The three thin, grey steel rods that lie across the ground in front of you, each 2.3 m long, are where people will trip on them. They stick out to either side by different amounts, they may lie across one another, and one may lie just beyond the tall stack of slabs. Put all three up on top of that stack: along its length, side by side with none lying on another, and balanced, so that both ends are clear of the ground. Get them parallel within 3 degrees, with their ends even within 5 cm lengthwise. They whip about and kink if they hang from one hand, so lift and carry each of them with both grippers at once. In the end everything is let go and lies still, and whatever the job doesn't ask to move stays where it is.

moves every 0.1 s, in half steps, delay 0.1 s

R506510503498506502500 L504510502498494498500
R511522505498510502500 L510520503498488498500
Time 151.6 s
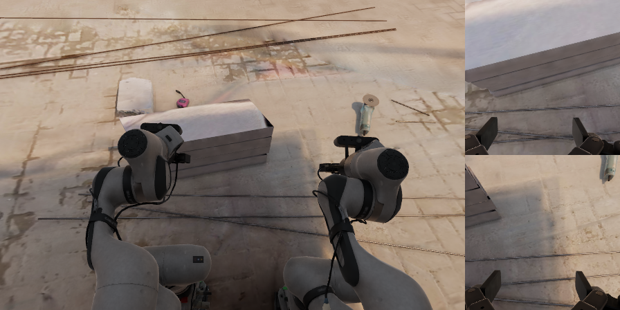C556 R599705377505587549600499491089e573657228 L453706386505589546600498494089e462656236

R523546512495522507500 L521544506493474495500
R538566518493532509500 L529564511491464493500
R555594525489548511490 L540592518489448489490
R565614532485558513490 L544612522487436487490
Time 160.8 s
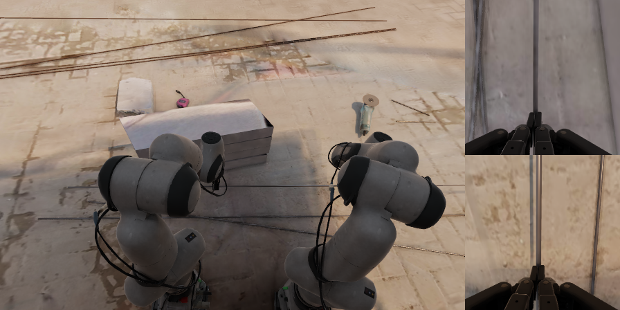C556 R640777402499600499502499400005e593637321 L490778399503600498498502600005e466632316

R440354522506500499495 L442344520507500507496
R436332528508498497495 L440322528509500507496e594508350
R439322532508498497495 L443310530511500505496e564514371
R443318536508498495495 L447310529508498501496
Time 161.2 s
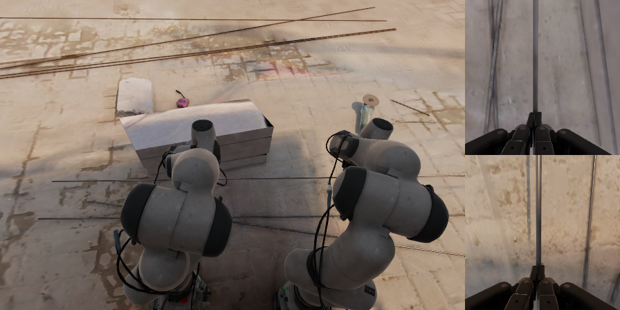C556 R630757404498600499502499400005e587632310 L479757400499600500497500600005e481632298

R445322537508498495495 L448316527508498497496
R446328541508498495495 L450322527506498495496
R434342549508496495495 L439332530506496495496
R423352558508496497495 L427342533504496496496
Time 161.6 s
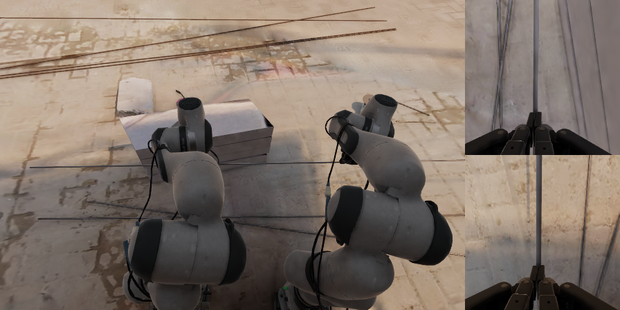C556 R621731408498600502503502400005e581629299 L470732402499600503496497600005e486634286

R398378570506494497495 L401366540504494498496
R377400582508494497495 L382386548504494498496
R358432592508492499495 L365422553504494496496
R349458599508492499495 L355450556502492496496
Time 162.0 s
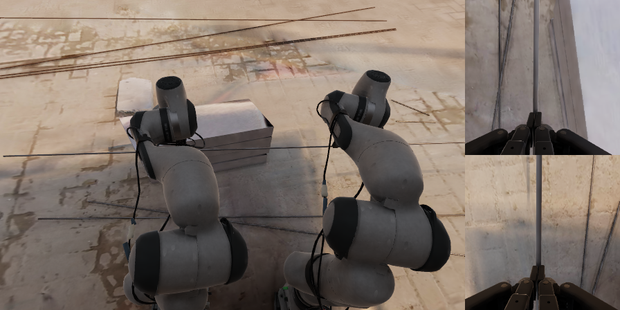C556 R605715415500600504506504400005e578629297 L454715406497600507494492600005e485634286

R343478602508492501495 L351476559501492494496
R342490608508492503495 L349490563501492494496
R340496614508492503495 L348496569503492494496
R339498618510492503495 L347498575505492493496
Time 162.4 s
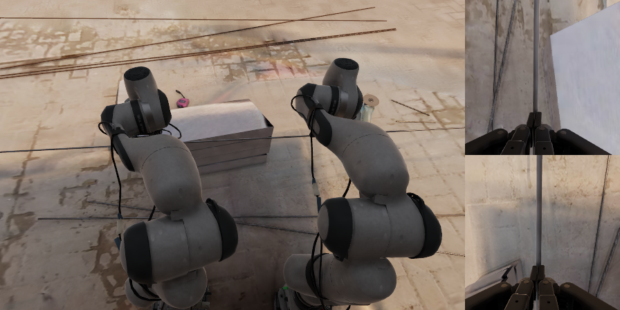C556 R582712424500600506510506401005e576630301 L432712410496600508490491599005e479631293

R337498622512492503495 L347500577505492493496
R335498627512492503495 L345500579507492493496
R333498627513492505495 L343500578507492493496
R332498629513490505495 L341502578507492493496
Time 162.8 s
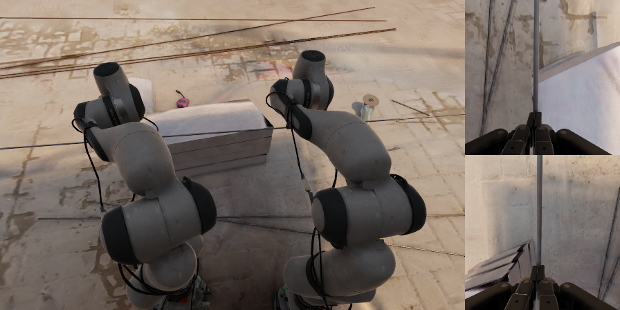C556 R556712436500600509513509401005e574632312 L407711417496599512487488598005e467629304

R328500629513490505495 L339502576507492493496
R328502629513490507495 L339504576508492495496
R324502630513490507495 L337506576506492495496
R324502628511492507495 L334508574506492495496
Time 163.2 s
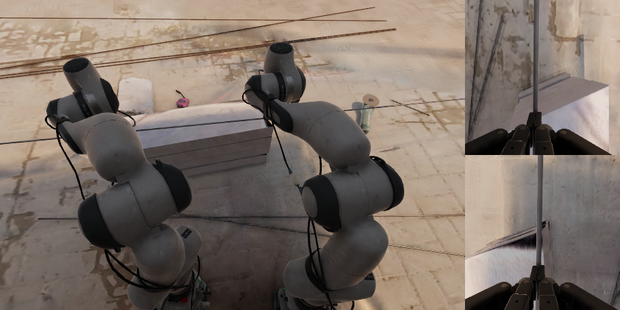C556 R537712447500599512517512402005e570637323 L388711422495599515484485597005e455630311

R325502625511492507495 L336510572506492495496
R325502621509492509495 L338512570506492495496
R338512614509492509495 L350524565506492495496
R352522607507492509495 L363534560503492494496
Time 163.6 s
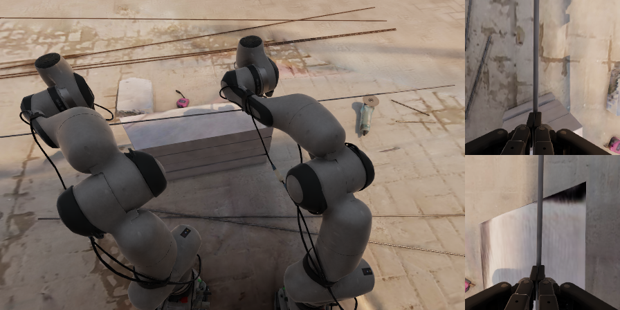C556 R512712460500599516521516403005e563647338 L364710430494598519481480596005e439635320

R382540590507494509495 L394554548501494494496
R409556577505494510495 L417568540499494494496e429548557
R438556562505496510495 L447570529499496494496e450538547
R457548550505498508495 L464564526
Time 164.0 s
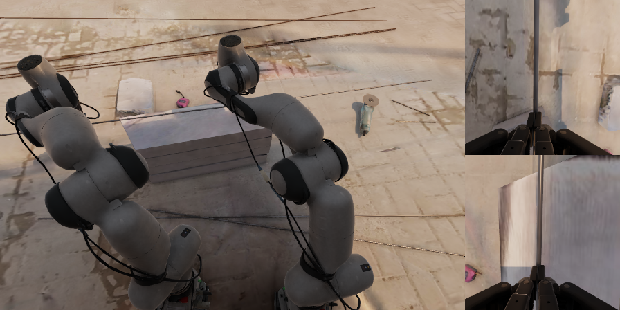C556 R502719465499599516522516404005e557655346 L355716433495598519479480596005e431639324

R470528543507498507495 L476548522
R476510541509498507495 L482532520
R475502537509498509495 L481522516
R475498535509498509495 L481518514
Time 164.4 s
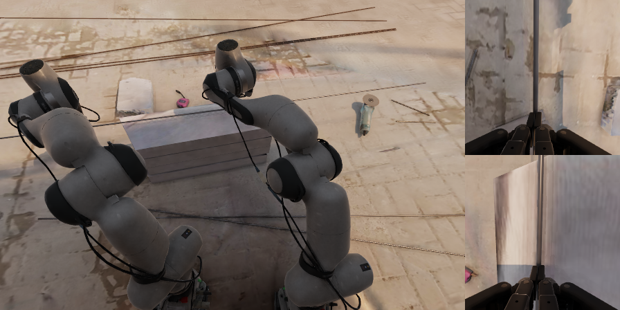C556 R501722467499599515522515404005e556658349 L354719434496598519479481596005e429640327

R475500535509498509495 L481520514
R475502535509498509495 L483520512
R479502530507498507495 L485520510
R484502524505498506495 L488514505
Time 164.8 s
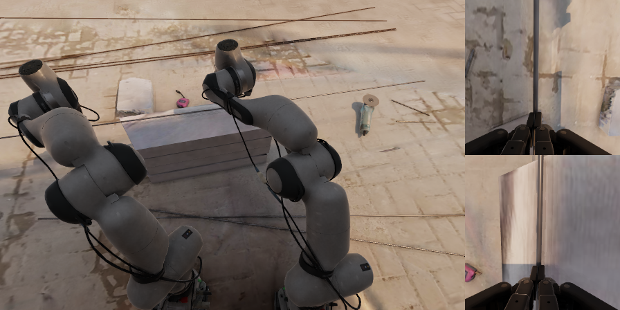C556 R499722469497598518522518404005e556659349 L353721436496598520478480596005e428641328

R489500515 L494506503
R495498509
R498496502 L502494496
R500496498 L503494494
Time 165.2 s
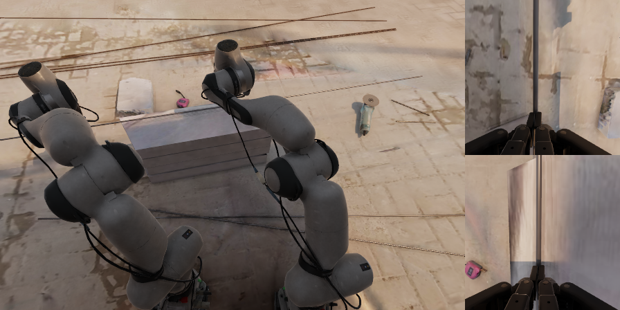C556 R498723471496598519522519404005e555661351 L351722437497598520478480595005e427642329

R502498496 L503496492
R502498496 L503498492
R502500496 L503498490
R502508496 L503506490
R502516496 L503512490
R502524496 L503520490
R502532496 L503526492
R502534496 L503530494
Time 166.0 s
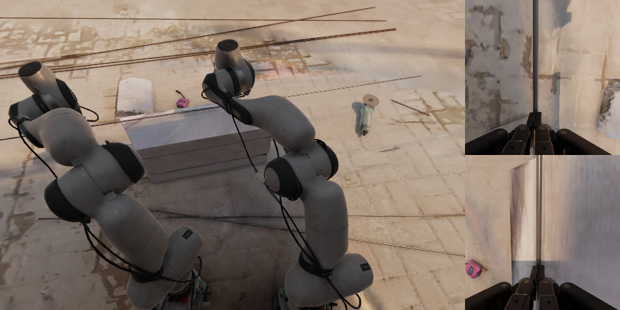C556 R498724472495598519523519405005e555662351 L351724436497598519477480595005e427642329

R501534494 L504530496
R503532492 L504526498
R503528492 L502524498
R503524492 L502520500
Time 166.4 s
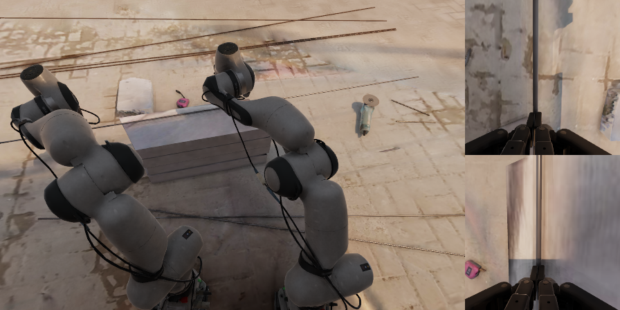C556 R498727472495598519523520405005e555662351 L351726436497598519477481595005e427643329

R503522492 L502518500
R503518492 L502514500
R503516492 L502512500
R503516492 L502512500
R503516492 L502512500
R503516492 L502512500
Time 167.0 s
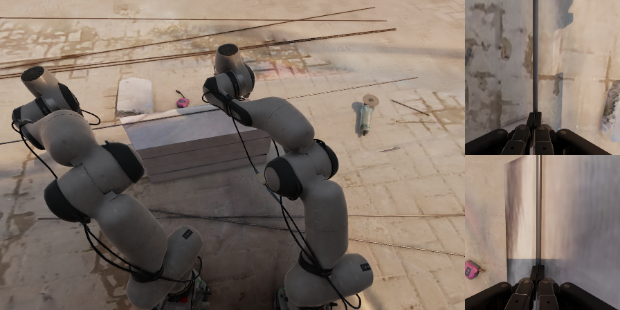C556 R498727472495598519523520405005e556662351 L351727436497598519477480595005e427643329

R503516492 L502510500
R503516492 L502506500
R503516492
R503516492
